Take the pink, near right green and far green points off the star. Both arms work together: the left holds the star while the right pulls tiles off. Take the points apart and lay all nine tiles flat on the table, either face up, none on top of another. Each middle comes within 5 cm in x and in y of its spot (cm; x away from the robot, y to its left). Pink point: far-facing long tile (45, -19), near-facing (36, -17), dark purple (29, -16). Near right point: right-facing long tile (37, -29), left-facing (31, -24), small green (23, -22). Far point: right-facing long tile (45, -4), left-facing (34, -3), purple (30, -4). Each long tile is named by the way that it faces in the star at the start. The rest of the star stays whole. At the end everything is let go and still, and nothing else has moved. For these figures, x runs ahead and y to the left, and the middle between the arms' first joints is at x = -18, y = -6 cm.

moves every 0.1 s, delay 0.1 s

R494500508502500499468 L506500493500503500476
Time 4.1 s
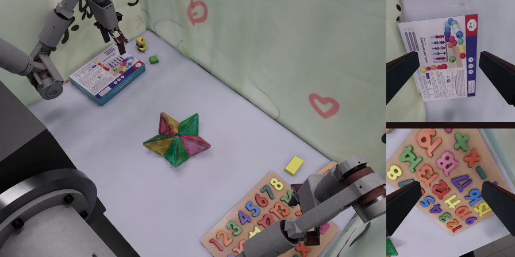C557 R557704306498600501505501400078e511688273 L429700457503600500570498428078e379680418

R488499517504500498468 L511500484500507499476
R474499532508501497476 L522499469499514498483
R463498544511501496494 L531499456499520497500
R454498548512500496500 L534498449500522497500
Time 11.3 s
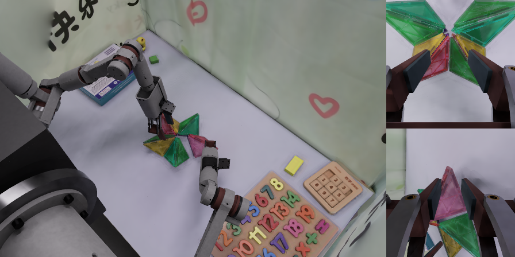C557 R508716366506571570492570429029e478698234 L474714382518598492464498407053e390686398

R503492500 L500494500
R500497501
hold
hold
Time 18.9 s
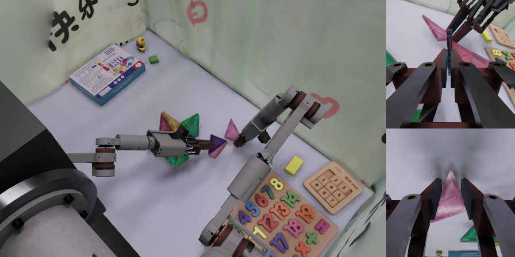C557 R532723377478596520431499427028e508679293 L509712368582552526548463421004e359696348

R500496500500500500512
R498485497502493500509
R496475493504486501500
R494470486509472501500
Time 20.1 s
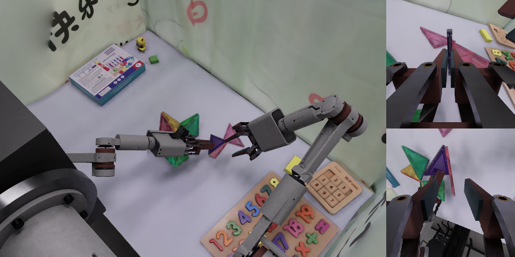C557 R520699357447583519551549429038e524680281 L509712368582552526548463421004e359696348

R493508499502496500500
R496505500
hold
hold
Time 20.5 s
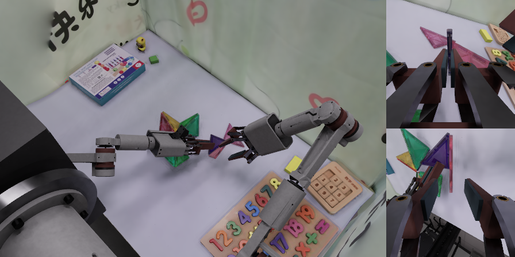C557 R518701356445582518557553437038e524681279 L509712368582552526548463421004e359696348

hold
R498503501500500500485
R495507502501500500485
R491513503501500499490
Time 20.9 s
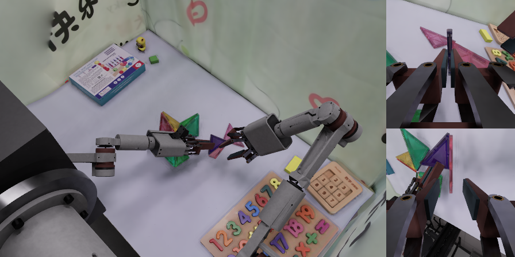C557 R517702356445581519557553437029e523682278 L509712368582552526548463421004e359696348

R488518504
R488517504
R490514503
R494509502
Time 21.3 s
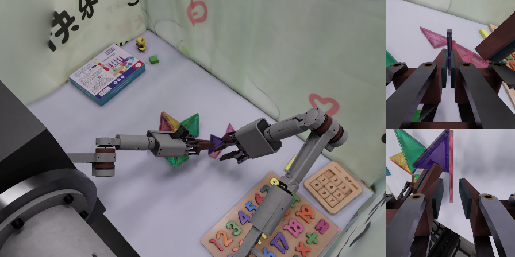C557 R513708358446582519557553437023e520684276 L509712368582552526548463421004e359696348

R497505501
R499502500
hold
hold
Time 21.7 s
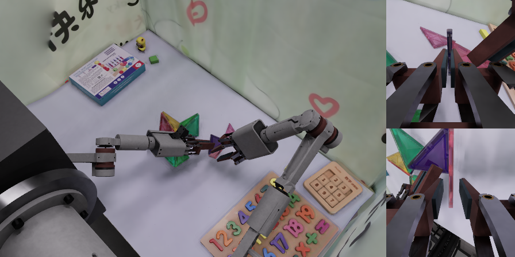C557 R512710359446582519557553437023e519685276 L509712368582552526548463421004e359696348

hold
R499500500500501501478
R499500500500501501478
R500500500501500500489
R500499501
